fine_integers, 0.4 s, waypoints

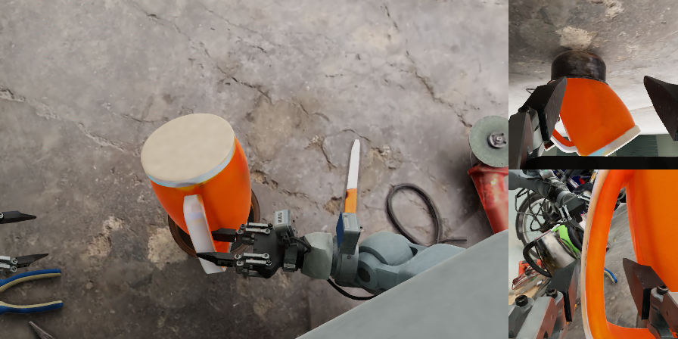R 324 31 174, 51 86 4, 77 -44 -47, 40. L 459 271 174, -5 -71 -71, 100 -6 0, 66. Camera 107 50 1189, 28 -14 -95, -44 -90 0
32417,3083,17354,-16132,-4431,-12643,3994,45896,27057,17423,18226,17098,-7575,6603

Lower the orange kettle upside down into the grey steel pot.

29568,-1566,19561,-16099,-4429,-12660,6183,45921,27065,17446,18223,17092,-7570,6593
